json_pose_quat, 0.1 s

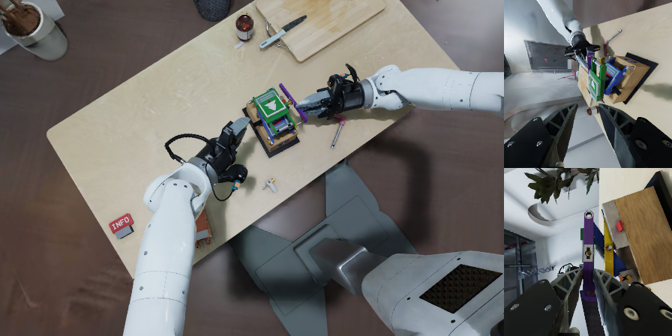R 476 -52 150, 32 95 1, -28 11 -95, 14. L 499 108 216, 35 -84 -41, -17 38 -91, 33. Camera 304 207 903, 14 -9 -99, -52 -85 0
{"right": {"position": [0.476, -0.052, 0.150], "rotation": [0.711, -0.669, 0.219, -0.006], "gripper": 0.014}, "left": {"position": [0.499, 0.108, 0.216], "rotation": [0.105, -0.171, 0.823, -0.532], "gripper": 0.033}}

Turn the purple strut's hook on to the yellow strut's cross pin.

{"right": {"position": [0.476, -0.048, 0.150], "rotation": [0.711, -0.669, 0.218, -0.005], "gripper": 0.000}, "left": {"position": [0.498, 0.108, 0.216], "rotation": [0.105, -0.171, 0.822, -0.532], "gripper": 0.034}}
